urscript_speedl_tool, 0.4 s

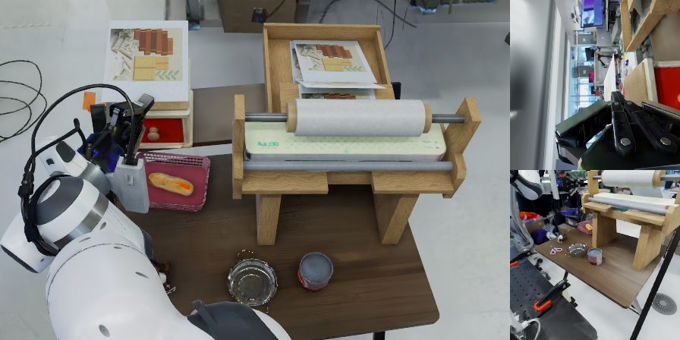R -148 793 646, 45 0 89, -1 100 0, 2. Camera 1093, 5 84 54, 100 -6 0

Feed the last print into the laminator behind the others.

speedl(in_tool([-0.001, 0.001, -0.001, 0.00, 0.00, 0.00]), a=5)
rq_move(255)
